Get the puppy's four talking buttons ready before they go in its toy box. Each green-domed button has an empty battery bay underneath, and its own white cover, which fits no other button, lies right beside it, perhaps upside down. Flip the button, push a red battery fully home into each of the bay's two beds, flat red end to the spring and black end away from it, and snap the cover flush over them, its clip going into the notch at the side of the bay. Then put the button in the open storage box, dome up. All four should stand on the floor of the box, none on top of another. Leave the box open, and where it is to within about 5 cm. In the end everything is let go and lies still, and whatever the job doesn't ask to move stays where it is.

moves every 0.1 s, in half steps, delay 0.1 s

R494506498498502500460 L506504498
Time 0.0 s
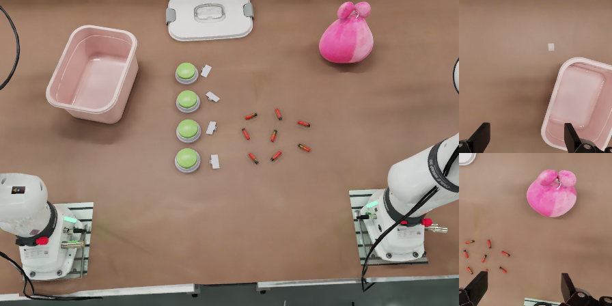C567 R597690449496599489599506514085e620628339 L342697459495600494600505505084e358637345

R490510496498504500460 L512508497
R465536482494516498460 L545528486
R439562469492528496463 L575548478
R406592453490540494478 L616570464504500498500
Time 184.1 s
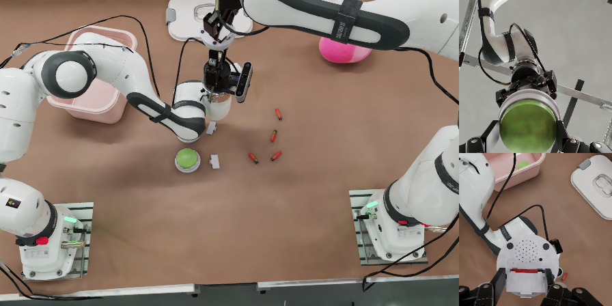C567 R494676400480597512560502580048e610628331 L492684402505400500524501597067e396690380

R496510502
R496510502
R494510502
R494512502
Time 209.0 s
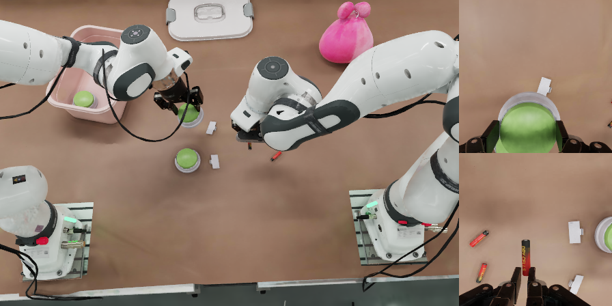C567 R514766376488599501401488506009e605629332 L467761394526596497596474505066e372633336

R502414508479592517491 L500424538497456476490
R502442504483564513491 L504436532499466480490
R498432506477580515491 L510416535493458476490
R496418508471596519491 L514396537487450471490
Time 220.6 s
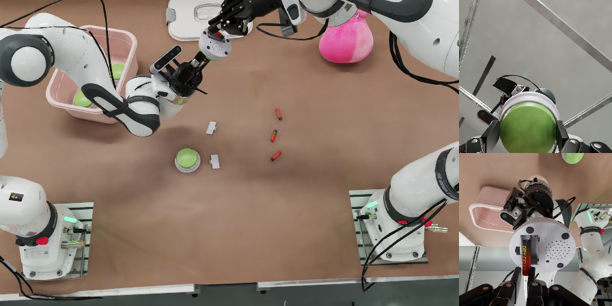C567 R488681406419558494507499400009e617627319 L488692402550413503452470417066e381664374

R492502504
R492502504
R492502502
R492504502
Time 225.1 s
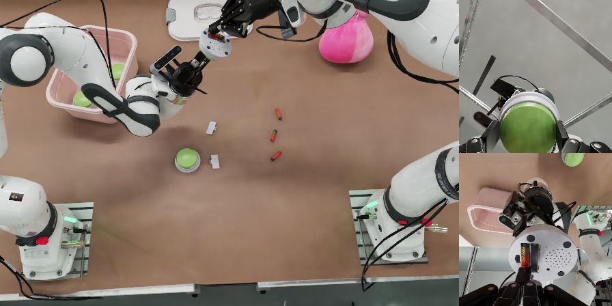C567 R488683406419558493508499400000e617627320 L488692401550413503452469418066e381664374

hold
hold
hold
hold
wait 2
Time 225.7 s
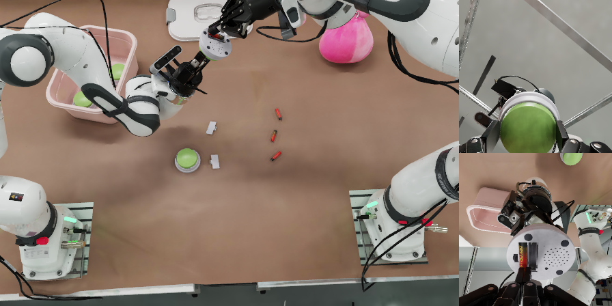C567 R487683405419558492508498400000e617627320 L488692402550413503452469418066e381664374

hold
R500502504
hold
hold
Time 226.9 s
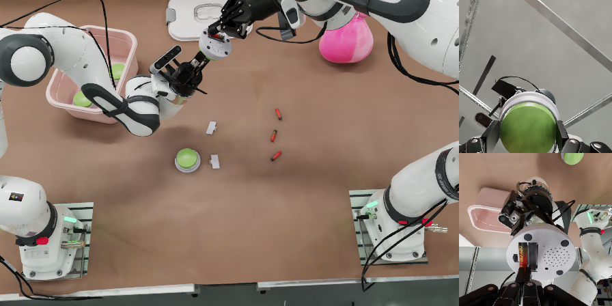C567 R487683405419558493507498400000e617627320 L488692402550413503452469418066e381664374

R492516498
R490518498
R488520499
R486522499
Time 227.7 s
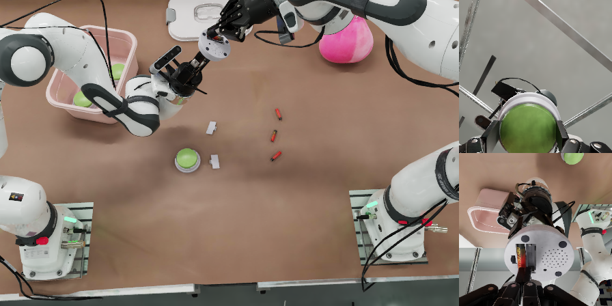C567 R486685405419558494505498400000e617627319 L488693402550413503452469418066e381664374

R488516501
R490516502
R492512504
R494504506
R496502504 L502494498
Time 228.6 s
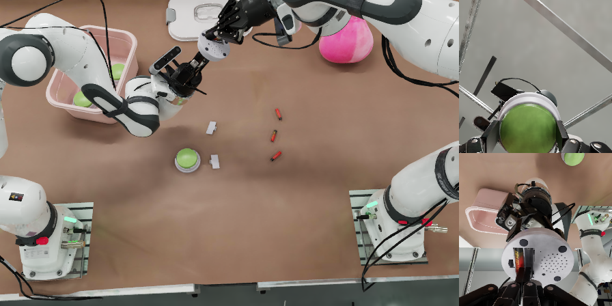C567 R485687404419558493507499400000e616627321 L488693402550413504452469418066e381665374

R498502504 L504494496
R500502504 L506496498
R500502504 L506496498
R500502504 L506496498
R500502504 L506496498
R500502504 L506496498
R504494504 L506496498
R510484504 L506496498
R520472505 L504496498
R532462506 L504498496
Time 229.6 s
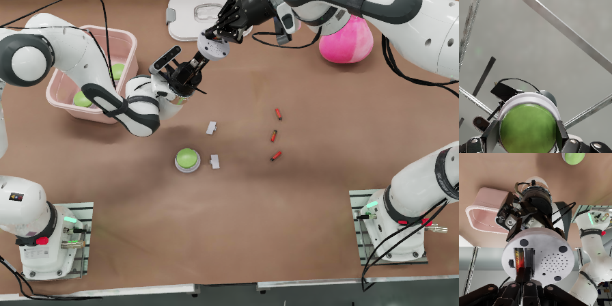C567 R485686405419558493507499400000e616627321 L488692402549413504452470418066e381665374

R556450507 L504500496
R580440508 L502504496
R588454498510494494531 L498510502
R590470492520488491531 L492514508
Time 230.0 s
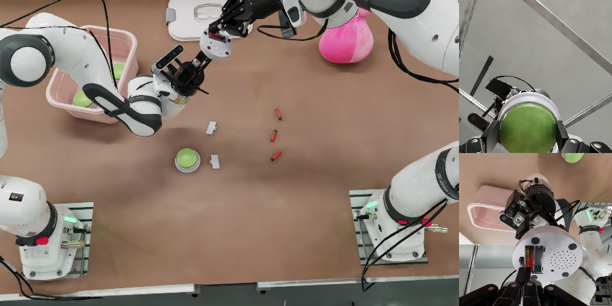C567 R489682407418556493508498400001e617627320 L489690400549413502451471418066e381664373

R587512474545470486530 L487516513
R588550460563454481518 L485516513
R594586451579436476506 L488512509494502502490
R601604445589424472500 L492506504492508500490
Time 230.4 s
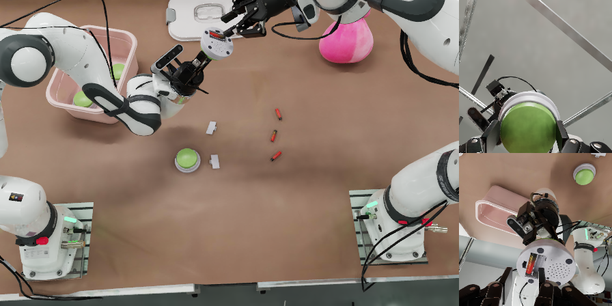C567 R497684407421561493524520405031e620627317 L489692401550413502452470417066e381664373

R603610443593414472500 L494502500480528499490
R605610445595410473500 L494500502470548499490
R605608447593404472500 L494498502454574496490
R603608449591402472500 L494498504444594495490
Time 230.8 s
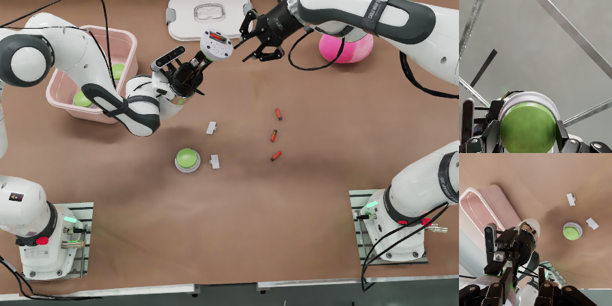C567 R507703401433574492564552444031e622627314 L489692401551414502441463428066e381664373

R601604449585398472500 L494498506434608495490
R598604451581394472500 L494502508428614493490
R594604451575390474500 L494504508424618492490
R590604454571388473500 L494506508422618490490
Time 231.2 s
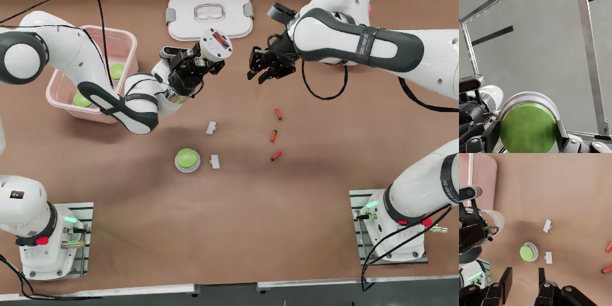C567 R517722394448585493584553511031e624627312 L489692400553415501416448482066e378664374

R586604454565384473500 L494506508422618490490
R582604456561382471500 L494504510422618490490
R576606458553380471500 L491502512422618490490
R570610459549378470500 L491500512424618490490
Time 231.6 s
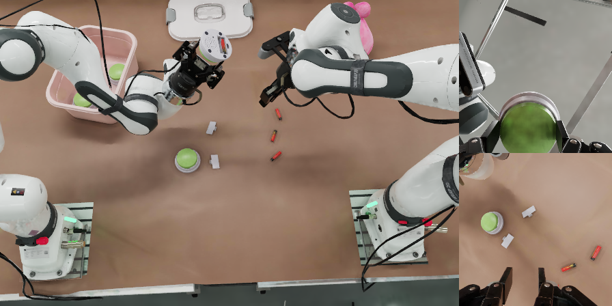C567 R527740387463593495562529573031e624627312 L489692400553415501427455551066e374667377

R564614463541376470500 L491498512424618490490
R560616463538374470500 L491498512422618490490
R556616465532372469500 L491498514422618490490
R554614465526372469500 L491498512422616490490
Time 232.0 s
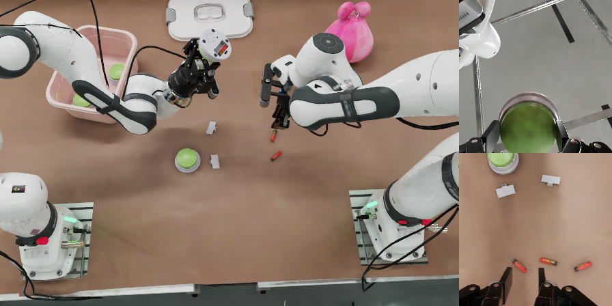C567 R534758380480598497504504600031e621627317 L489693400553415500474484595066e371669379

R550614468519384471500 L491498512426608488490
R543612472513396475500 L491496512432600489490
R535606482509426480500 L489496512446576489490
R527600489505450486500 L489496512458556490490
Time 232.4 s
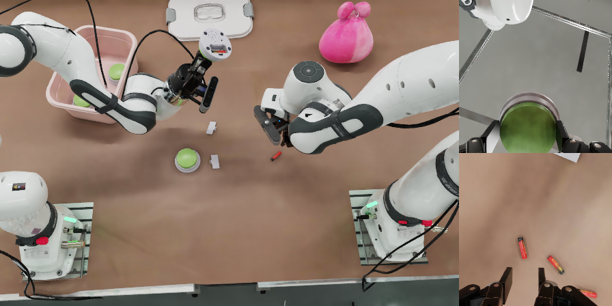C567 R540776374495600499447499585031e612627327 L489693400553415501528518594066e368671380

R520568499504474492500 L489494514472532491490
R516536505502488496500 L491494512482518491490
R513506513504496498500 L491494512488510491490
R511488521 L491494512490506492490
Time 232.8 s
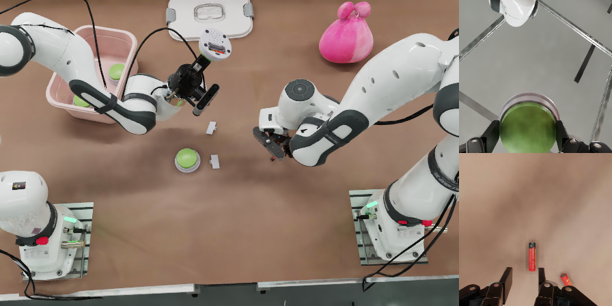C567 R541788371499600498434501575031e603630336 L489693400553415501543528586066e367672381

R511480523506500498500 L491494514490504494490
R513480521 L491494514492502494490
R513482517 L491494514492502494490
R512484509 L494496510494502494490
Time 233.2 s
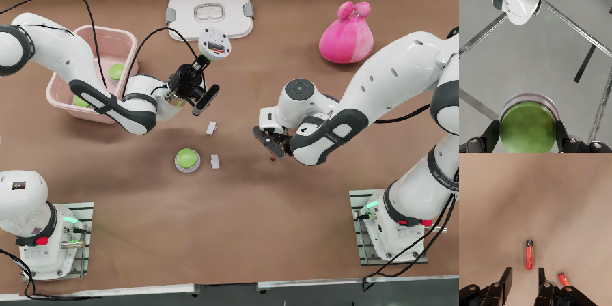C567 R541788373499600499433500574031e603630337 L489692400552414502545529584066e366673382

R510486500 L498500506
R508490494
R506496492
R506500492 L504498500
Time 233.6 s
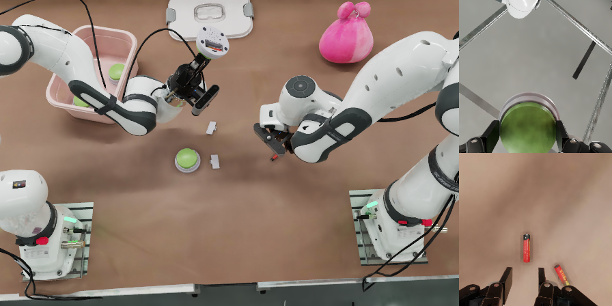C567 R542786375500600500434500575031e604630336 L488693401550413504546531583066e364675383

R506504494 L504496500
R506504496 L504498500
R504504498
L504500496
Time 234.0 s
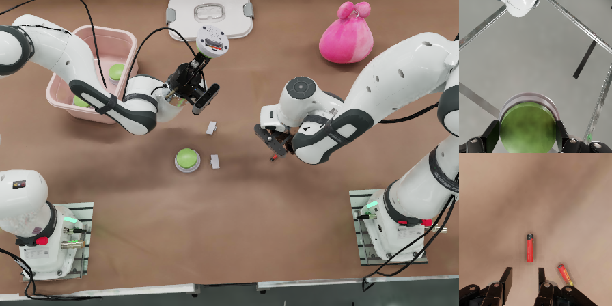C567 R543786374501600500434500575031e605630335 L488692402550413504546530583066e364676383

L504500496
R498500502 L502502496
R496500502
R496500502
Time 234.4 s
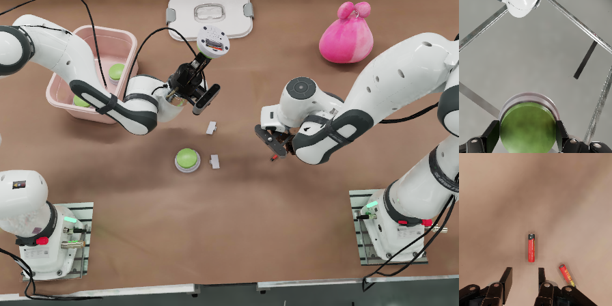C567 R543786373501600500434501575031e605630335 L488692401549413504547530583066e365676383

R496500502
R496500502
hold
hold
hold
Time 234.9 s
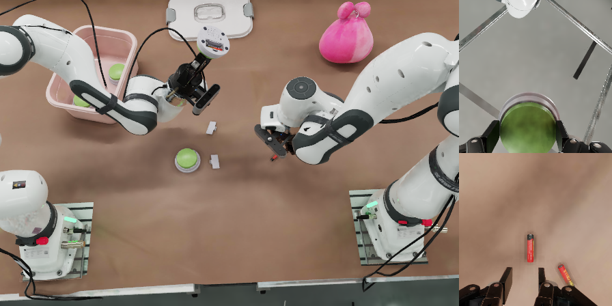C567 R542786374500600500434500575031e604630335 L488693402550413504547530583066e365676383

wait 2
R500512502
R498522502
R496544502
R496564502
R496568502
R496564500
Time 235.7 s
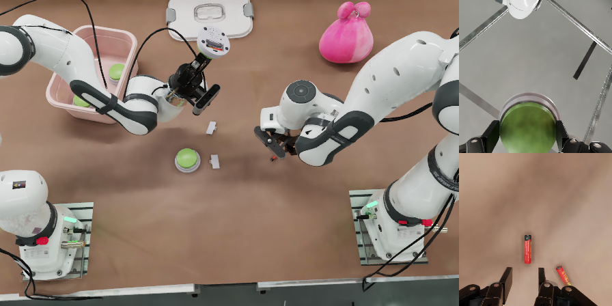C567 R542789374500600502433498575031e603631338 L488693402550413504547530583066e365676383

R492552500
R488538501
R484526503
R484518503
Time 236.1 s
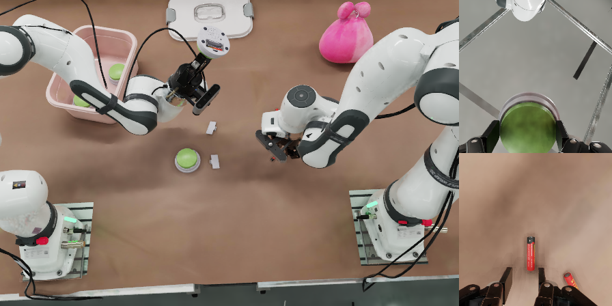C567 R543795374500600501434499575031e599633343 L488693402550413504547530583066e365676383

R486514503
R488514503
R488514503
R490514504
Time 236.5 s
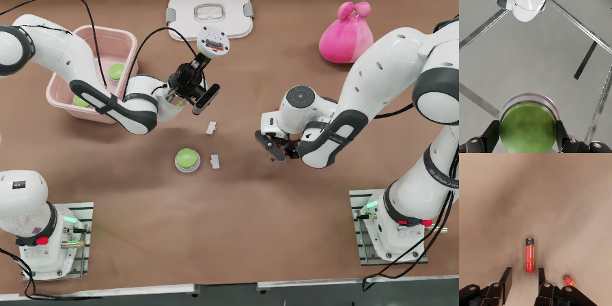C567 R543795374500600501434499575031e598634344 L488692402550413503547530583066e365675383

R490514504
R492512502
R496508502
hold
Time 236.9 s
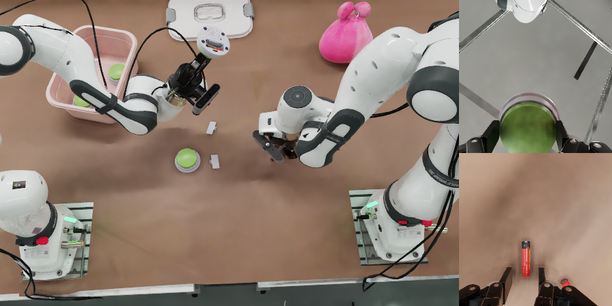C567 R542797374500600500434500575031e596634345 L488692401550413503547530583066e365675383

hold
R502496500
R502496498
R502496500
R502496500
R502496500
R502496500
R502496498
R502496498
R502496498500498500469
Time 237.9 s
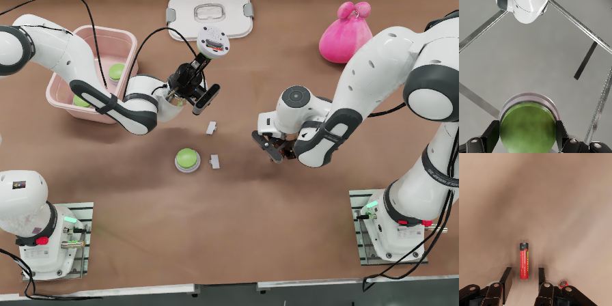C567 R541798374500600500434500575031e595635346 L488692401550413503547530583066e365675383

R502496498500498500469
R502498500500498500470
R504500498500498500485
R504500498500498500491
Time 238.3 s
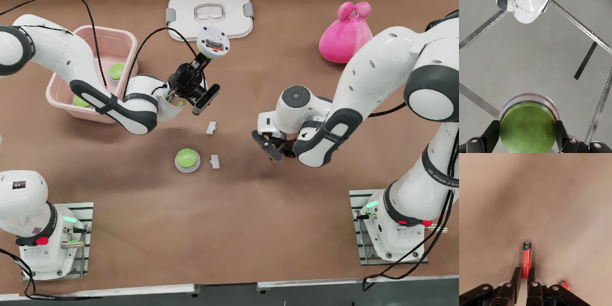C567 R541797374500600500434500575009e596635346 L488692401550413503547530583066e365675383

R504498498500498500491
R504472498500498500491
R504448498
R504412498500502500491
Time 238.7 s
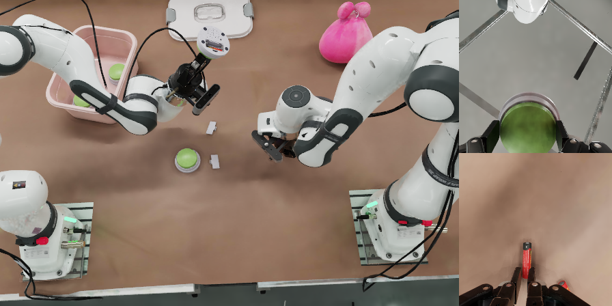C567 R541797374500600500433500574009e597634345 L488692401550413503547530583066e365675383

R506382498
R502376502500522504491
R498380504500538510491
R488380509495568518491
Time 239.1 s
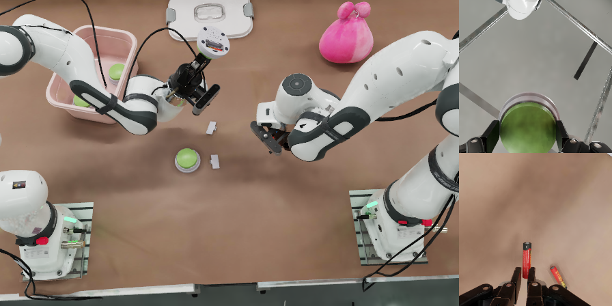C567 R539783375499600500437499578009e605629334 L488692401550413503547530583066e365675383

R477380515491592524491
R467372518485614527491
R459362522481626529491
R455354526472630531491
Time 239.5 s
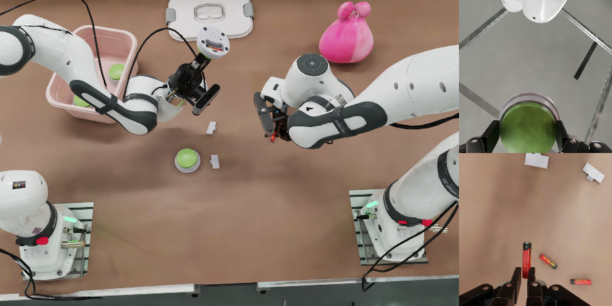C567 R536765378488599500478497598009e617627321 L488692401550413503547530583066e365675383

R449348528466632532491
R445346529460630532491
R443348529454630532491
R439348529448626534491
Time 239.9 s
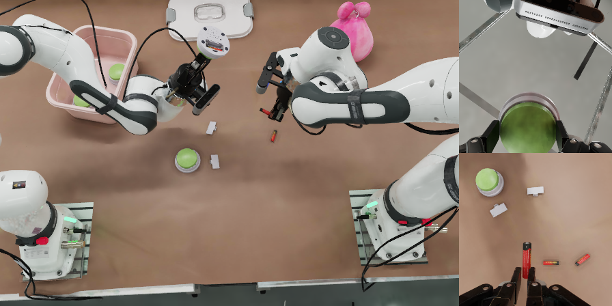C567 R530744382472596500544512589009e626627310 L488692401550413503547530583066e365675383

R437350529442624533491
R436350531436622533491
R434348531432620533491
R434346531428616533491
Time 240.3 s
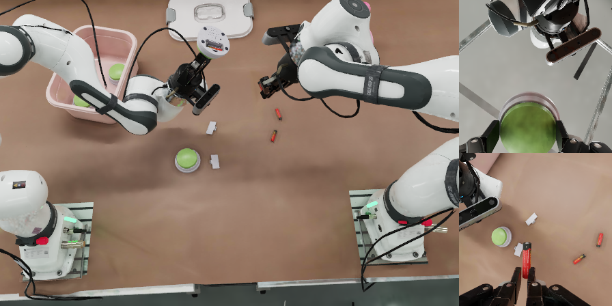C567 R523723387456590499583540539009e629629303 L488692401550413503547530583066e365675383

R432346531424614532491
R432346531418610532491
R432346531414606534491
R430346531408602534491
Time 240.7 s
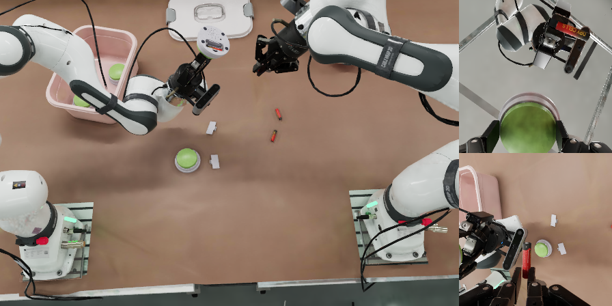C567 R515702391442582499578555469009e628630300 L488692401550413503547530583066e365675383

R432344533406598534491
R432348533404592531491
R432352533402586531491
R424388530415568528491
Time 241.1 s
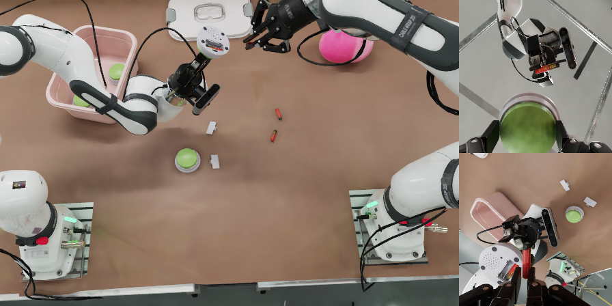C567 R508681395429571498539537416009e627630300 L488692401550413503547530583066e365675383

R419422528429552525491
R411474524449532518491
R405510523465518512491
R403532523480510509491
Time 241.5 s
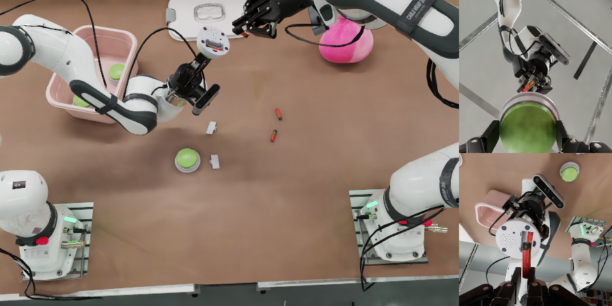C567 R501671396422563497512510401009e624629302 L488692401550413503547530583066e365675383

R403540523488506507491
R419526522490504508491
R435512519492502510491
R451494518492502510491
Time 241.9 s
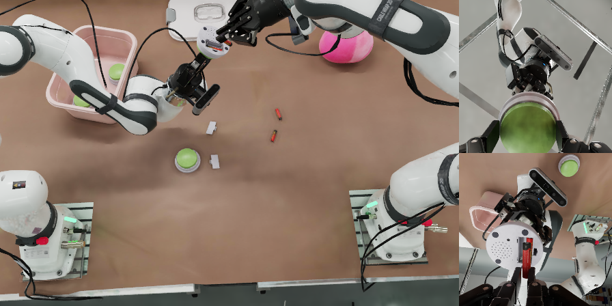C567 R492678396423563497509506401009e620628307 L488692401550413503547530583066e365675383

R463484516494502510491
R467480514494502510491
R469480515494502510491
R469482515494502510491
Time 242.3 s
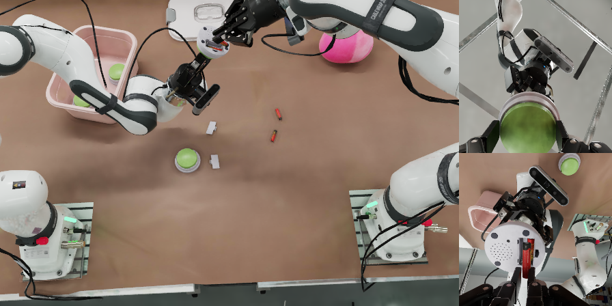C567 R490679397423563497509506401009e619628309 L488692401550413503547530583066e365675383

R469484513494502510491
R473488513496502508491
R479494511
R486498507
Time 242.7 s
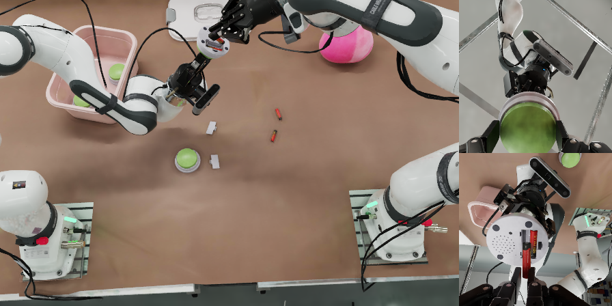C567 R488677398421561496508504400009e619627311 L488692401550413503547530583066e365675383

R494500502
hold
R504498496
R504498496
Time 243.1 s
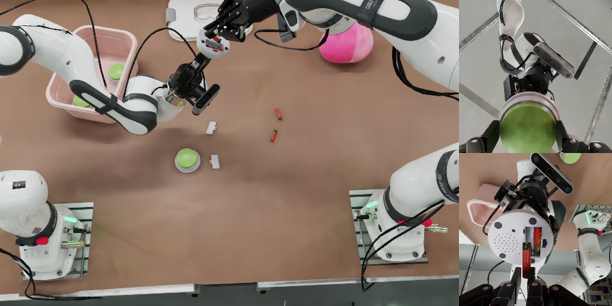C567 R486677399420560496508503400009e618627313 L488692401550413503547530583066e365675383

R506498496
R506500496
R506500496
R506500496
R506500496
R506500496
R506502498
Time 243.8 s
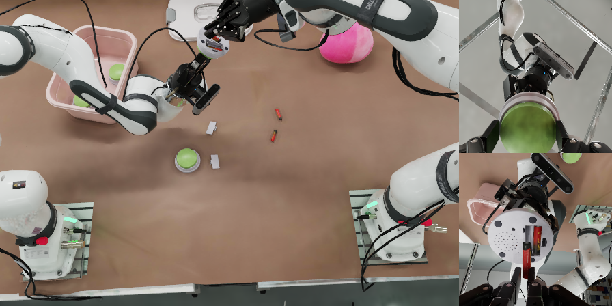C567 R486677399420560496508504400009e618627313 L488692401550413503547530583066e365675383

R506504498
R506506498
R506506498
R504504500
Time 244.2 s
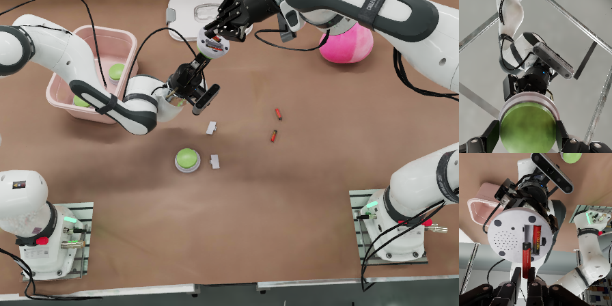C567 R486677399420560496508504400009e618627312 L488692401550413503547530583066e365675383

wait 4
R500502502498500500491
R500504504496500500491
R498510504494500502491
R496512506494502502491
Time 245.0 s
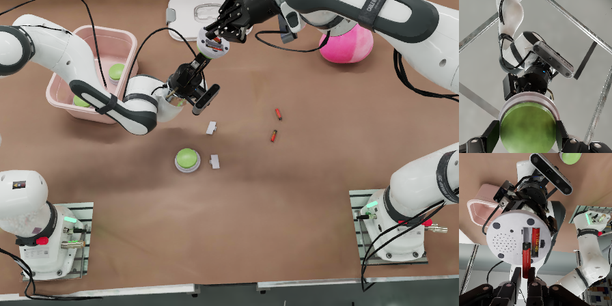C567 R486677398420560496508503400009e618627312 L488692401550413503547530583066e365675383

R496516506
R494518506
R492518506
R490518506
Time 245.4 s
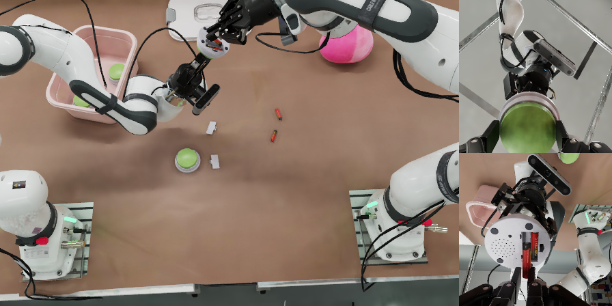C567 R487679398420559496507502400009e618627312 L488692401550413503547530583066e365675383

R490516506
R488512503
R488508503
R486506503
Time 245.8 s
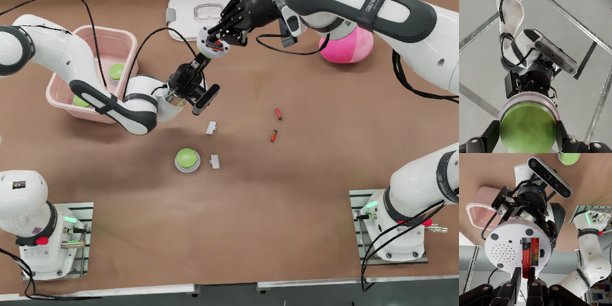C567 R487680399420559496506502400009e618627312 L488692401550413503547530583066e365675383

R486506503
R486506503
R486506503
R488504503
R490500504
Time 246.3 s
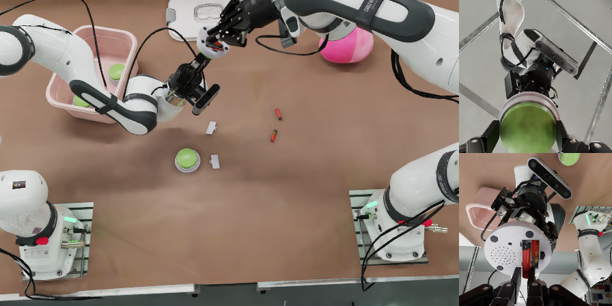C567 R487681399420559496506501400009e618627313 L488692401550413503547530583066e365675383

R490496502
R492492502
R496492502
R498494502
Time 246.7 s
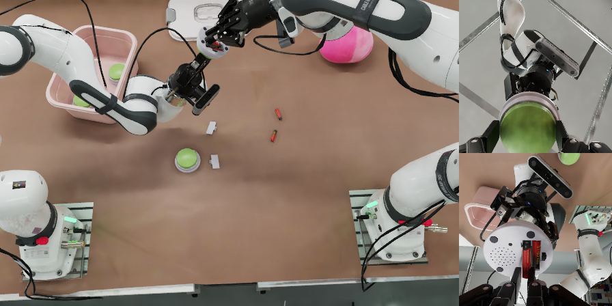C567 R486682399420559495507501400009e617627314 L488692401550413503547530583066e365675383

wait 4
R504502500
R506502500
R510506500
R514508501
R514508501
R514508501
R514508501498500500514
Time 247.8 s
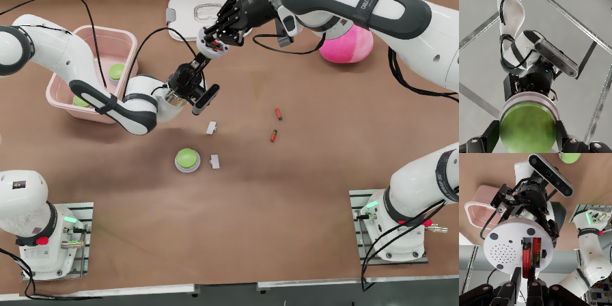C567 R485681399419559495507501400009e617627314 L488692402550413503546530583066e365675383

R514508501498500500514
R514508501500500498514
R512506499500498498505
R508502492
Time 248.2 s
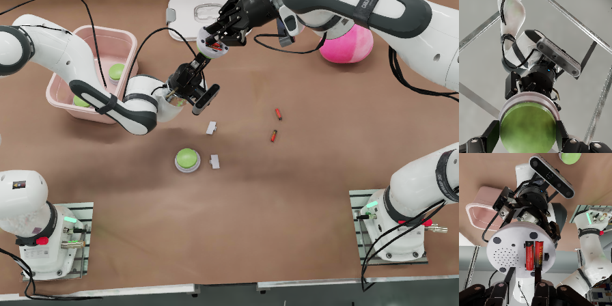C567 R486682400419559495506501400023e617627314 L488692401550413503547530583066e365675383

R505498488
R503496488
R503494488
R503494488502500500477
